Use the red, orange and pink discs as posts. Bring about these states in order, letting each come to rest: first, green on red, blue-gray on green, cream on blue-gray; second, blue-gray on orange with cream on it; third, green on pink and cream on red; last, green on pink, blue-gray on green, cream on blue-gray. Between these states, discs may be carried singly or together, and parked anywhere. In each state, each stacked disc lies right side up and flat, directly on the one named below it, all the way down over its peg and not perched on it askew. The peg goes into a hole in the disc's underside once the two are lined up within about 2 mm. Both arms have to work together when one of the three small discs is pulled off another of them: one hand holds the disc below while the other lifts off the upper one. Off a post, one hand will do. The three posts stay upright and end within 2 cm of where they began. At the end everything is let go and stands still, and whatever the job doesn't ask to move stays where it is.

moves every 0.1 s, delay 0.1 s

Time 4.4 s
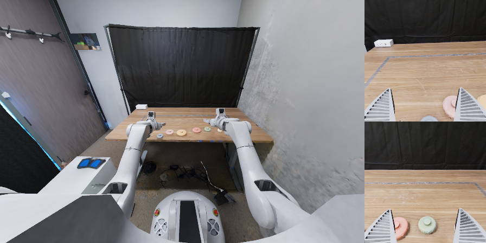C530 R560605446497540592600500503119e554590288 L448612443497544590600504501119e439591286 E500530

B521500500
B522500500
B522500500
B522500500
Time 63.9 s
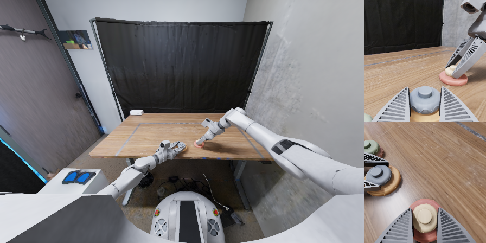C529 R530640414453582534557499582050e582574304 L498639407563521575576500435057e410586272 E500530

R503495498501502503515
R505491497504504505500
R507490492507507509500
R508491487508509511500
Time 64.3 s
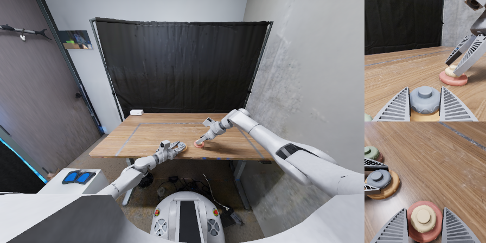C529 R531636415451577540561497579067e584578299 L498639407563521575576500435057e410586272 E500530

R511493481510510513500 L500498500
R509491479511510515500 L500496500
R506497479509509513500 L500494501
R501501483508508511500 L499493501
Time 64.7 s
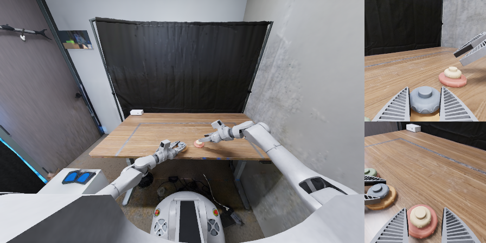C529 R537629410446557561574497568067e588590278 L499637407563521574576500435057e409586272 E500530

R500504488505505508500 L495488500
R500509489502502505500 L491484499
R501504496 L477488496
L464494494
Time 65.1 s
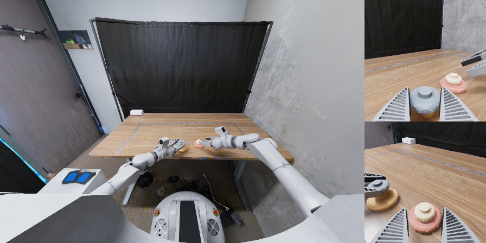C529 R537631407445550567577499564067e586595267 L496632407563520575576500435057e406584270 E500530

R501498501 L453497492
R501497501 L448494491
R501497501 L444494490
L443495489
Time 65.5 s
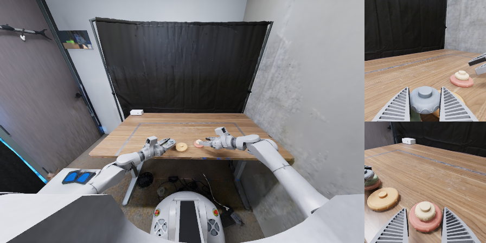C529 R537631407445550567577500564067e586595267 L477628404563520575576500435057e398578265 E500530

L444497490
L446497491
L454498493
L461500494e495495492
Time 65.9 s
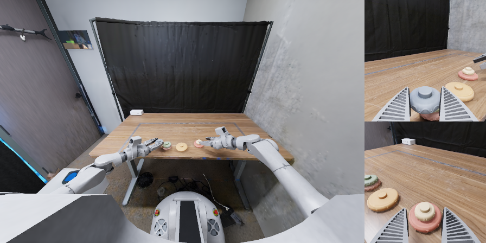C529 R537631407445550567577500564067e586595267 L455626401563521574576500435057e391572261 E500530

L475506496e500502496
L487513497
L495508499
L498501501
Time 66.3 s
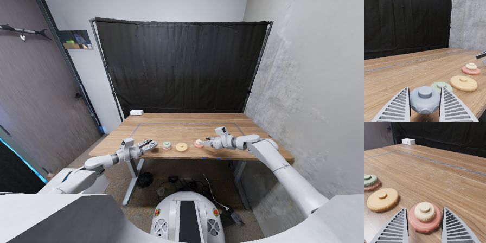C529 R537630407445550567577500564067e586595267 L446628399563521575576500436057e391572259 E500530

hold
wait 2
L509500504
L519501507
L532500512
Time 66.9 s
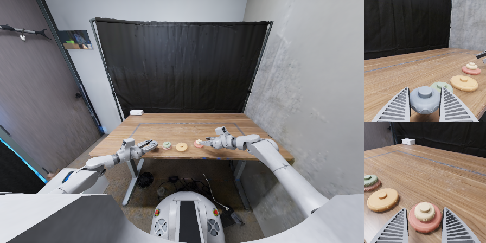C529 R537630407445550567577500564067e586595267 L450629400563521575576500435057e392573261 E500530

L541500516
L543498518
L541497518
L528501513
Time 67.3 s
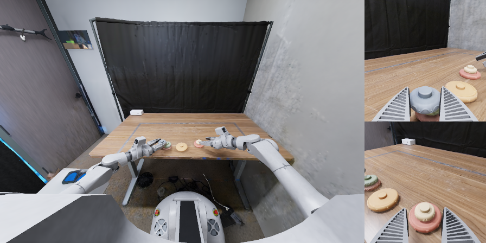C529 R537630407445550567577500564067e586595267 L464630405563521575576500435057e396576265 E500530

L517506508
L505506505
L501500503
L499499502
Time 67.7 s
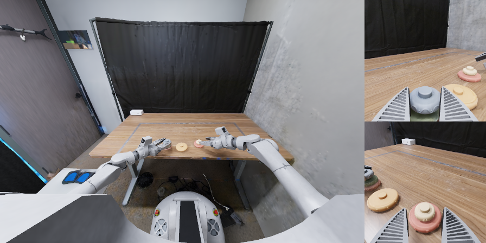C529 R537630407445550567577500564067e586595267 L471632408563521574576500435057e399579268 E500530

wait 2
L498502501
L498504501
L500505501
L501504500
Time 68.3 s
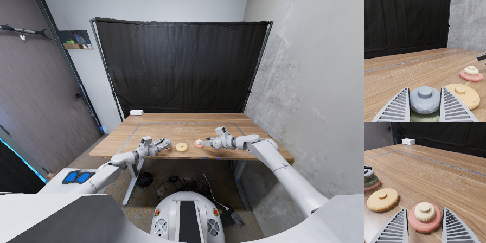C529 R537630407445550567577500564067e586595267 L470633409563521575577500436057e400579268 E500530

L501504500
L500505499
L500507499
L501508499
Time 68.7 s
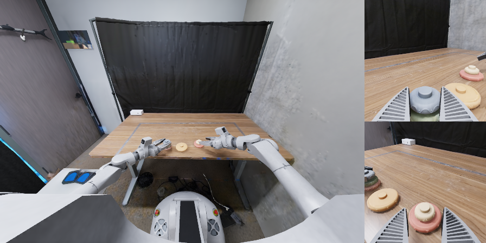C529 R537630407445550567577500564067e586595267 L470634409563520575577500436057e400580269 E500530

L501505499
L501503499
L501503499
L501503499
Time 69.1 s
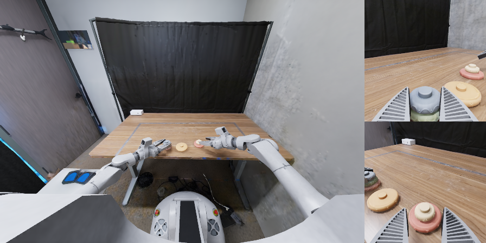C529 R537630407445550567577500564067e586595267 L470635409563520575576500436057e401580269 E500530

L501503498
L501502498
L501502499
L500502499
L500502499
L501502499
L500502499
L500502499
L500502499
hold
L500500500500500500519
L500499500500500500519
L496494496500500500514
L491488492
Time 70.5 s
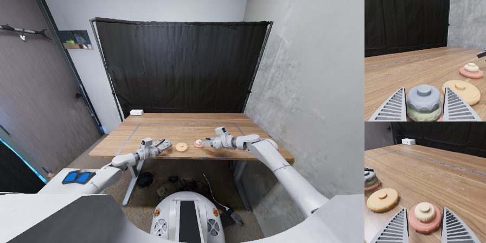C529 R537630407445550567577500564067e586595267 L470635408563521574576500435073e400580268 E500530

R497503503 L483482488
R494506506 L479479484
R489509511 L472476484
R488510515 L467476485
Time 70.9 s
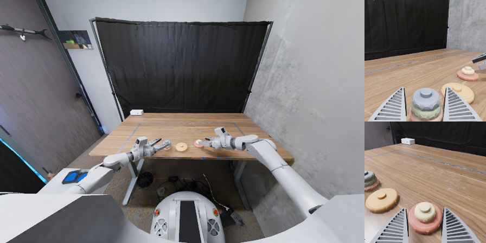C529 R536632408445550567577501564067e585595268 L463628403563521575576500435074e395576262 E500530

R489508514 L470479488
R491507511 L475482489
R492507509 L482486492
R493507508 L487489495
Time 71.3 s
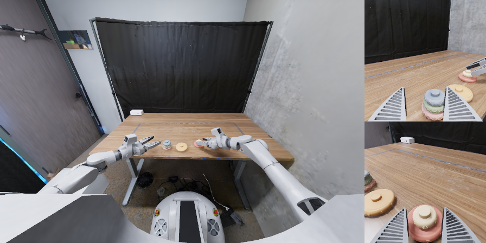C529 R532636413445550567577501563067e582595272 L452620398563521575576500435074e389569256 E500530

R493506507 L493492498
R494506507 L497495500
R496503504501499499468 L500496501
R498501502501499499468 L499495502
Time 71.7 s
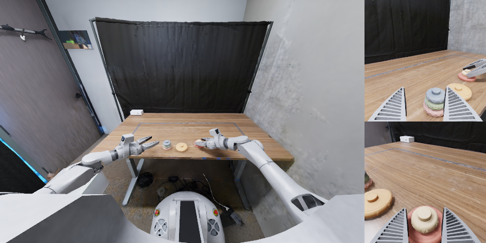C529 R530639415445550567577501564059e580595274 L450619397563522574576500435074e387567255 E500530

R498500501500500499485 L499495502
R498500500500500499487 L499495502
R498501500500499499488 L499495502
R499502500500499499489 L500496502
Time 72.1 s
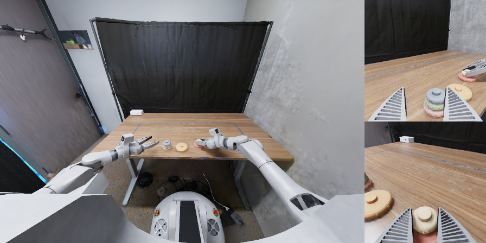C529 R530639416445550567577500563047e579595274 L449619397563521575576500435074e387567255 E500530

L500498501
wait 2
R499498500
R499496500
R499494500
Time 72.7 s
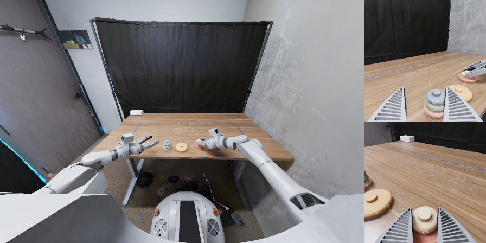C529 R530638416445550567577499564047e579595274 L450618397563521575576500435074e387567255 E500530

R500493500
R496486498
R492480496
R476481493
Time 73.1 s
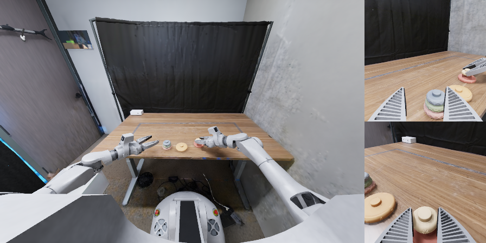C529 R528634415444550566576499565047e579595274 L450618397563521575576500435074e387567255 E500530

R462486489
R446488482
R441487481
R439486481
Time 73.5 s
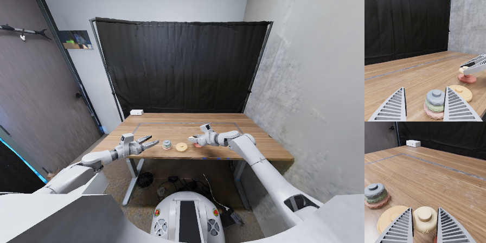C529 R511627410445550567577499564047e573597273 L450618397563521575576500435074e387567255 E500530

R440486482
R449488484
R456488487
R472498493
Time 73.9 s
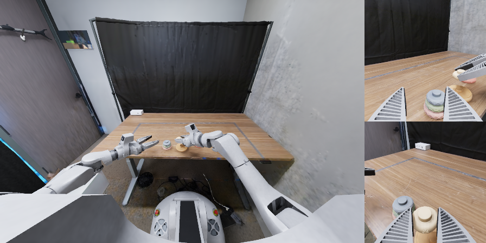C529 R486622403445550567577499564047e561598271 L450618397563521575576500435074e387567255 E500530

R483507496
R495508499
R498504499
hold
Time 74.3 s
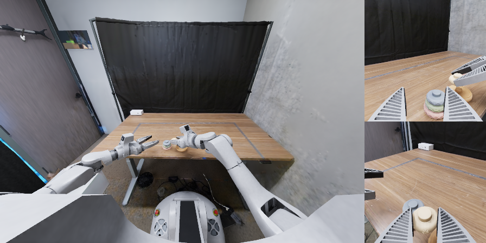C529 R482623402444550566577500564047e557598271 L450618397563521575576500435074e387567255 E500530

hold
R495501503
R488502505
R479500509
R473499512
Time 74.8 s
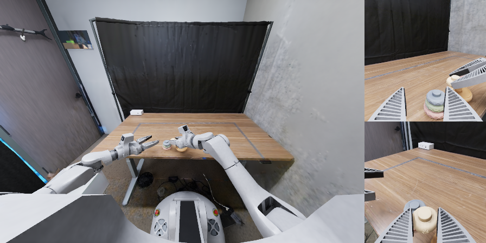C529 R479625403445551566577500564047e555597272 L449618397563521575576500435074e387567255 E500530

R472498512
R473498512
R482502509
R490506505
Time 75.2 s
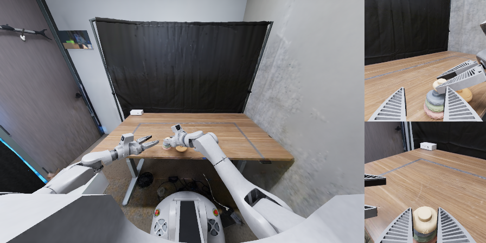C529 R468626407445550566577500564047e548595275 L449618397563521575576500435074e387567255 E500530

R497505503
hold
hold
hold
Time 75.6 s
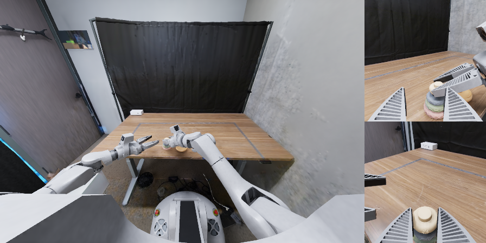C529 R467627408445550567577500564047e547595276 L449618397563521575576500435074e387567255 E500530

R500500501
R500503501
R500504500
R500505500
R500506499
R500507499
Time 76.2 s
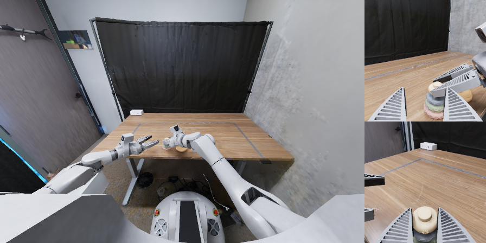C529 R467628408445550567577500564047e547595276 L449618397563521575576500435074e387567255 E500530

R500508499
R501509499
R501506498
R501504498
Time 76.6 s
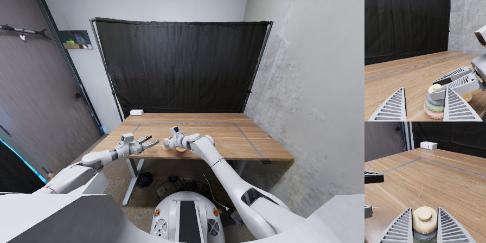C529 R466630408445550567577500564047e547595275 L449618397563521575576500435074e387567255 E500530

R501503499
R501503499
R501503498
R501503499
R501503499
R501503499
R501502499
R500502499
R500500500500500500522
R500499500500500500522
R504492496500500500515
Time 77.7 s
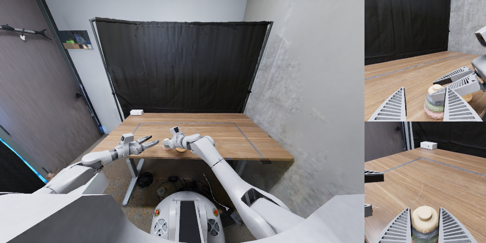C529 R467630408445550567577500564059e547595275 L449618397563521575576500435074e387567255 E500530

R507486492
R512478487
R517472483
R518471481
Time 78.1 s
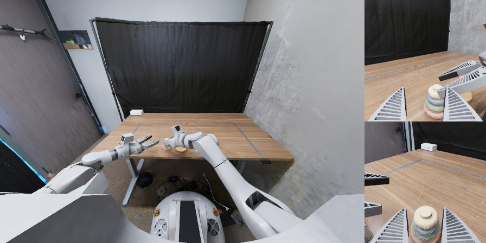C529 R470624404445550567577499564067e549596273 L449618397563521575576500435074e387567255 E500530

R516473480
R511480485
R508485489
R504491494
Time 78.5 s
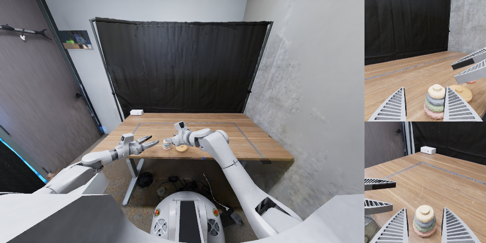C529 R476614397445550567577499564067e552597270 L449618397563521575576500435074e387567255 E500530

R501496498
hold
hold
hold
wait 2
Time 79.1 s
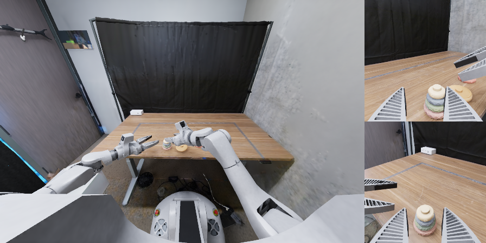C529 R476614396445550567577499564067e552598270 L449618397563521575576500435074e387567255 E500530

hold
hold
hold
hold
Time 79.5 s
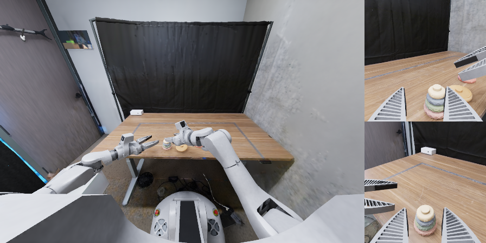C529 R476613396445550567577499564067e553598270 L449618397563521575576500435074e387567255 E500530

hold
hold
hold
hold
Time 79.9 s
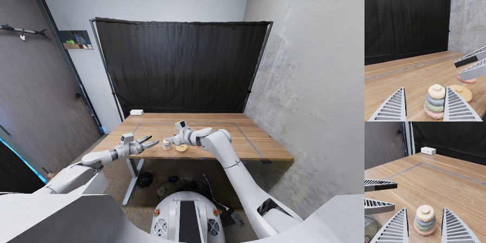C529 R476613396445550567577499564067e553598270 L449618397563521575576500435074e387567255 E500530

hold
hold
hold
hold
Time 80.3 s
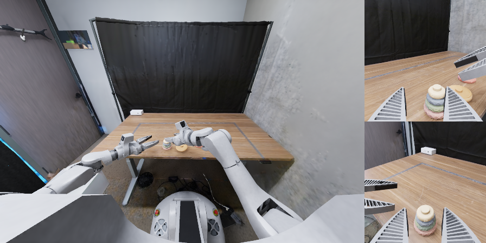C529 R476613396445550567577500564067e553598270 L449618397563521575576500435074e387567255 E500530

done
